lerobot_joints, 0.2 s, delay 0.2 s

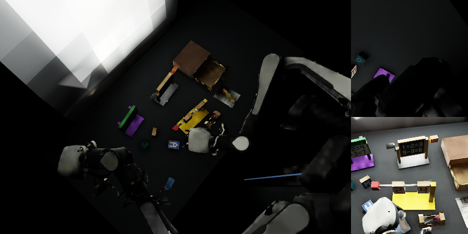R joints -31 -115 54 -95 -73 16, 278 115 15, -15 31 -94, 91 42 0, 45, tips -48 -106 67, -48 -36 73, -30 -74 2, -42 -74 -12, -52 -71 -29. L joints 8 -43 79 62 56 -4, 520 443 206, 14 -14 -98, 70 71 0, 58, tips 8 -111 80, 9 -28 81, 18 -73 14, 36 -72 6, 55 -70 -2. Camera 239 317 1011, 19 -21 -96, -76 -65 0
{"right_j1.pos": -30.7, "right_j2.pos": -115.3, "right_j3.pos": 54.0, "right_j4.pos": -95.1, "right_j5.pos": -73.4, "right_j6.pos": 15.5, "right_grip.pos": 47, "right_thumb_x.pos": -47.6, "right_thumb_y.pos": -106.5, "right_thumb_z.pos": 67.0, "right_index_x.pos": -47.7, "right_index_y.pos": -36.0, "right_index_z.pos": 72.8, "right_middle_x.pos": -29.9, "right_middle_y.pos": -74.4, "right_middle_z.pos": 2.2, "right_ring_x.pos": -41.6, "right_ring_y.pos": -73.6, "right_ring_z.pos": -11.5, "right_little_x.pos": -52.2, "right_little_y.pos": -71.3, "right_little_z.pos": -29.4, "left_j1.pos": 8.1, "left_j2.pos": -43.0, "left_j3.pos": 79.3, "left_j4.pos": 61.6, "left_j5.pos": 56.0, "left_j6.pos": -3.9, "left_grip.pos": 59, "left_thumb_x.pos": 8.0, "left_thumb_y.pos": -111.0, "left_thumb_z.pos": 79.8, "left_index_x.pos": 9.2, "left_index_y.pos": -27.7, "left_index_z.pos": 81.5, "left_middle_x.pos": 18.4, "left_middle_y.pos": -73.0, "left_middle_z.pos": 14.5, "left_ring_x.pos": 36.4, "left_ring_y.pos": -72.3, "left_ring_z.pos": 5.6, "left_little_x.pos": 55.3, "left_little_y.pos": -70.4, "left_little_z.pos": -1.8}

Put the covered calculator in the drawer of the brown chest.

{"right_j1.pos": -29.0, "right_j2.pos": -114.7, "right_j3.pos": 52.4, "right_j4.pos": -93.4, "right_j5.pos": -74.4, "right_j6.pos": 14.6, "right_grip.pos": 0, "right_thumb_x.pos": -47.6, "right_thumb_y.pos": -106.5, "right_thumb_z.pos": 67.1, "right_index_x.pos": -47.7, "right_index_y.pos": -36.0, "right_index_z.pos": 72.8, "right_middle_x.pos": -29.9, "right_middle_y.pos": -74.4, "right_middle_z.pos": 2.2, "right_ring_x.pos": -41.6, "right_ring_y.pos": -73.6, "right_ring_z.pos": -11.5, "right_little_x.pos": -52.2, "right_little_y.pos": -71.3, "right_little_z.pos": -29.4, "left_j1.pos": 8.1, "left_j2.pos": -43.0, "left_j3.pos": 79.3, "left_j4.pos": 61.6, "left_j5.pos": 56.0, "left_j6.pos": -3.9, "left_grip.pos": 65, "left_thumb_x.pos": 8.1, "left_thumb_y.pos": -110.5, "left_thumb_z.pos": 79.8, "left_index_x.pos": 9.2, "left_index_y.pos": -28.0, "left_index_z.pos": 81.4, "left_middle_x.pos": 18.4, "left_middle_y.pos": -73.0, "left_middle_z.pos": 14.5, "left_ring_x.pos": 36.4, "left_ring_y.pos": -72.3, "left_ring_z.pos": 5.6, "left_little_x.pos": 55.3, "left_little_y.pos": -70.4, "left_little_z.pos": -1.8}
